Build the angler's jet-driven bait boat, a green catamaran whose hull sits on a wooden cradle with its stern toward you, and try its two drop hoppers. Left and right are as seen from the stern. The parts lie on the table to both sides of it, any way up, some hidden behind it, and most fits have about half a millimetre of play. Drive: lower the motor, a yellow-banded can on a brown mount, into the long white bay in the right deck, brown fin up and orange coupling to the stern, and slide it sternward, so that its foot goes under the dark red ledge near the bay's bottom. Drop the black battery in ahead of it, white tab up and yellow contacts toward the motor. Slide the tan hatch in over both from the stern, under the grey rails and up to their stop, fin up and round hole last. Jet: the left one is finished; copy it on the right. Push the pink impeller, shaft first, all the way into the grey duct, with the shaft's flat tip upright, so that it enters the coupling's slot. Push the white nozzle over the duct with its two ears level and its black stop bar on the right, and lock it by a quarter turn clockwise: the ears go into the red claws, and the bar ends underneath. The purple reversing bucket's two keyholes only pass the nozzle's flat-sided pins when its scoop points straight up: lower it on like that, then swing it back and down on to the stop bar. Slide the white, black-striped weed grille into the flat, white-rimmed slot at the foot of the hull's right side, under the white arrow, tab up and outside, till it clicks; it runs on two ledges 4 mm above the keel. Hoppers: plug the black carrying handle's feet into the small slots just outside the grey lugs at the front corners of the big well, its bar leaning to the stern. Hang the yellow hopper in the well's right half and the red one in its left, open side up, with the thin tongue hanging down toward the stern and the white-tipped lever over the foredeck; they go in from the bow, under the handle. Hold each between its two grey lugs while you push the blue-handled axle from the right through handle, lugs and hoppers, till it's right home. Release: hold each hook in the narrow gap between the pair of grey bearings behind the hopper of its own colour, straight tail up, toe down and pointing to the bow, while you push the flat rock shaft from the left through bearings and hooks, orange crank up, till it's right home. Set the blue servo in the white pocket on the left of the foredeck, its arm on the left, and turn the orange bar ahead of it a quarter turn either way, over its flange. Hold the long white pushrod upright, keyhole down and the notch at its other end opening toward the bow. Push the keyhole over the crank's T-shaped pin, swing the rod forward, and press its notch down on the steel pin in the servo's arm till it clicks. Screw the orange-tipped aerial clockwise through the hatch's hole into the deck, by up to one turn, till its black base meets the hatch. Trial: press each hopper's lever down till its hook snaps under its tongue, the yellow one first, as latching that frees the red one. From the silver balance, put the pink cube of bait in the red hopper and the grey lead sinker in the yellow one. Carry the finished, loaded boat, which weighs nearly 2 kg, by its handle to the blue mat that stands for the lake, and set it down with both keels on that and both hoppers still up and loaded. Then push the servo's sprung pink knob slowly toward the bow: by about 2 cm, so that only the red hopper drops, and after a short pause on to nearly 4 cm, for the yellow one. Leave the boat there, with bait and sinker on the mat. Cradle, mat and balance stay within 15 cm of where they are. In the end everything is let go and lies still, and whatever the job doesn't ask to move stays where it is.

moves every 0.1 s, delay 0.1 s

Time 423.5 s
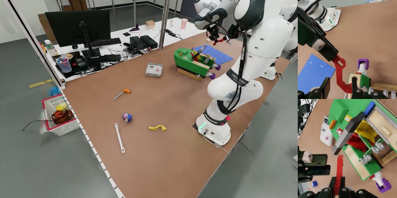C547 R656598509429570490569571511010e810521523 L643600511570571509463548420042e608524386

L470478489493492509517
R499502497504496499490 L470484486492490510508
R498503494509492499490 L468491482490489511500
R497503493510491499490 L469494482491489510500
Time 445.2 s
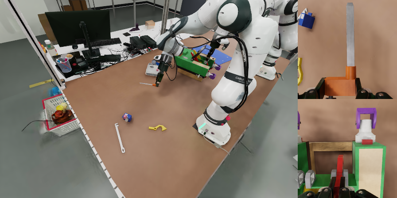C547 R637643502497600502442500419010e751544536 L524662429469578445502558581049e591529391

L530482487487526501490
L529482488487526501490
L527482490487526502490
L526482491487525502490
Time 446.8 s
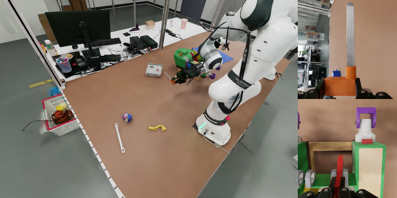C547 R637643503496600502442499419010e751544536 L552650431410540481536591523049e611522379

L532487521495524511490
L533487523495524512490
L536488525496524512490
L538490527496524512490
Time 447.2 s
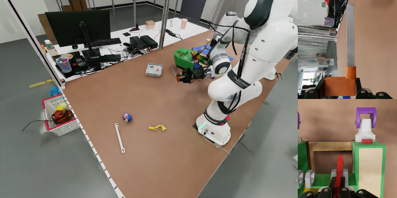C547 R637643503496600502442499419010e751544536 L561647439405529504530595511049e614522379

L541493527496524512490
L542495527497523512490
L533498519497516509490
L533500518498515509490
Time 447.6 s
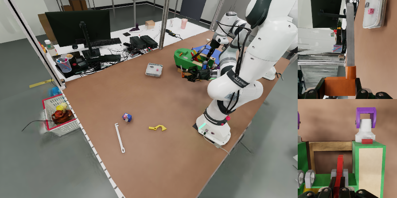C547 R637643503496600502442499419010e751544536 L573643447406519527521598503049e618523381

L535500520498516509490
L532500518498514508490
L537500519499515508490
L541500520499516508490
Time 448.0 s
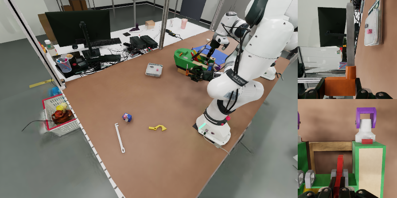C547 R637643503496600502442500419010e751544536 L582642453410512543513599501049e620524384

L539500520499514508490
L542501520500514508490
L544501520500515508490
L543502519500514507490
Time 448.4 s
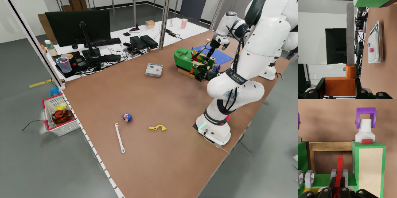C547 R637643502496600502442499419010e751544536 L593641460418505557506600500049e623526388

L541503516500513507490
L536503514500511506490e506512525
L531503511500509505490
L525504509500506504490
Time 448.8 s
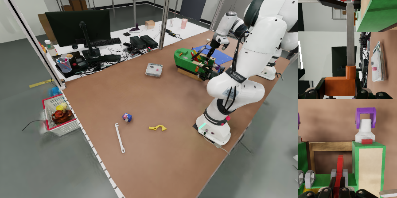C547 R637643502496600502442499419010e751544536 L604640465428499570500600502049e626528392

L518504507499504504490
L513506507499501503490
L509507507
L508507507
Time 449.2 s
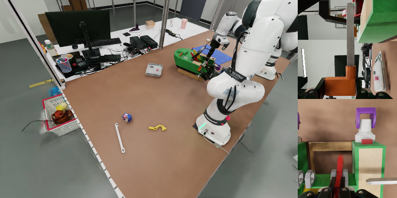C547 R637643502496600502442499419010e751544536 L610640467433496574498600503049e627530395

L508507507
L508507507498499502490
L507507507498499502490
L505506505498498502490
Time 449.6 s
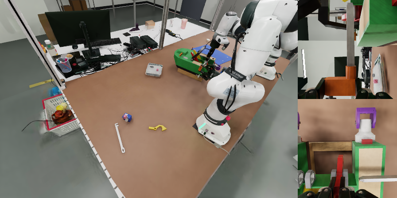C547 R637643502496600502442499419010e751544536 L612641470433496575498600504049e627531398

L502505503498498502490
L501505502498498502490
L500504501498498502490
L500504501498498502490
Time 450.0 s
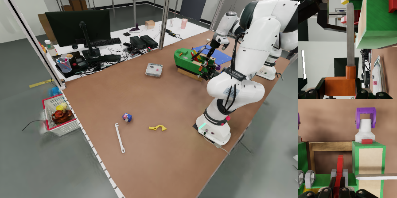C547 R637643502496600502442499419010e751544536 L613642470434496575498600504049e627532399

L500503501498497502490
L500503501498498502490
L499503500498498502490
L498502499498498502490
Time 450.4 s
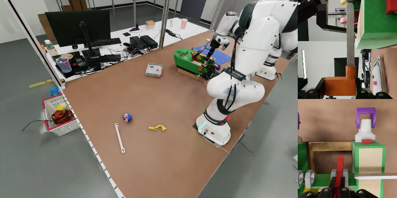C547 R637643502496600502442499419010e751544536 L613642471433496575498600503049e627533401

hold
hold
L500498499
L501498498
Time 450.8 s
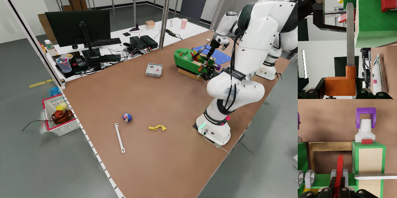C547 R637643502496600502442499419010e751544536 L613643471433496574496600502049e627533402

L501498498
L501498498
L500498499
hold
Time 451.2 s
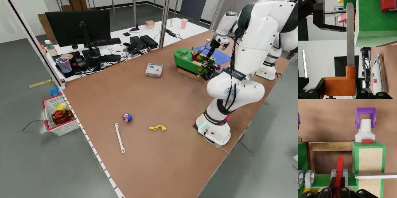C547 R637643502496600502442499419010e751544536 L613643471432496573496600502049e627533402

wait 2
L501498502
L502498504
L503498506
L504498507
L504499506
L502500504
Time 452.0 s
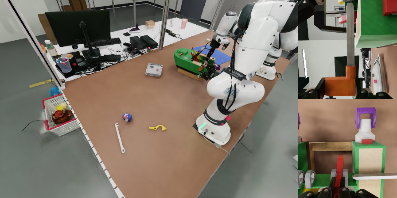C547 R637643502496600502442499419010e751544536 L614643472432496573496600502049e627533402

L501501503
L501501502
L501501502
L501501502
L501501502
L501501502
L501501502
L501501502
L500501502
L500502501
L500502501
hold
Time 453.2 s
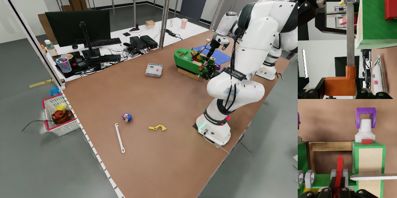C547 R637643502496600502442499419010e751544536 L614642472432496573496600502049e627533402

L500502501
L499503501
L499503501
L499503501
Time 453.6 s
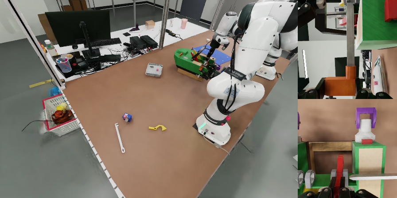C547 R637643502496600502442499419010e751544536 L614642473432496574496600502049e627533402

hold
hold
hold
hold
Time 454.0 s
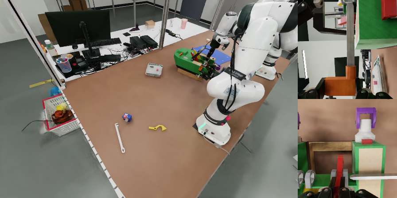C547 R637643502496600502442499419010e751544536 L614643473432496574496600501049e627534403

L500499499
L499499497
L501499499
L503499502
L503499502
L504499504
L505500506
L505500505
L504500504
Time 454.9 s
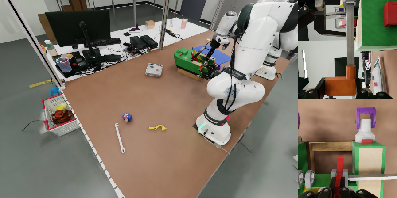C547 R637643502496600502442499419010e751544536 L615643474432496574497600502049e627534403

L502500502
hold
hold
L503499503
L504499505
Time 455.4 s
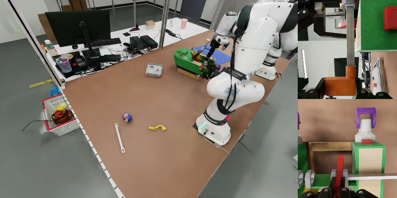C547 R637643502496600502442499419010e751544536 L616643475432496574497600502049e627534403

L504499505
L505500506
L505500506
L504500505
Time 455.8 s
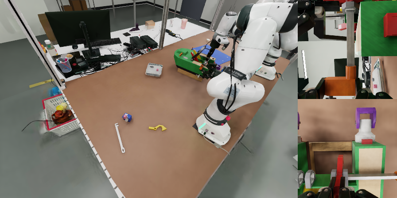C547 R637643502496600502442499419010e751544536 L617643476432496574497600502049e627534404

L503500503
hold
hold
hold
